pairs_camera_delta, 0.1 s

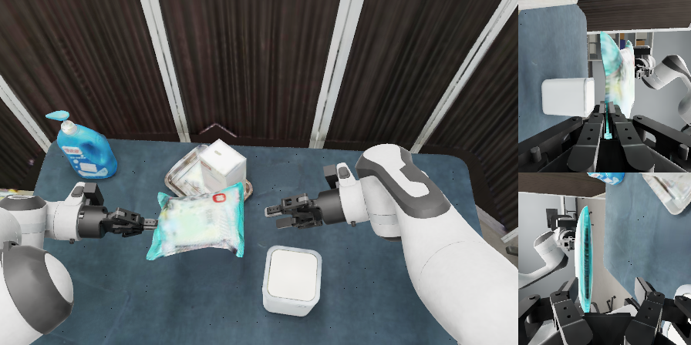R 39 104 896, -93 22 29, 36 45 82, 66. L -250 122 917, 99 7 13, 15 -49 -86, 3. Camera 1129, 1 -49 -87

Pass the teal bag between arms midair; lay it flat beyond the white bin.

R: position x=-40 y=-5 z=-7 rotation rx=+0.4 ry=+0.7 rz=+1.2 | L: position x=+0 y=+0 z=+2 rotation rx=-0.1 ry=+0.1 rz=+0.1 grip=-2
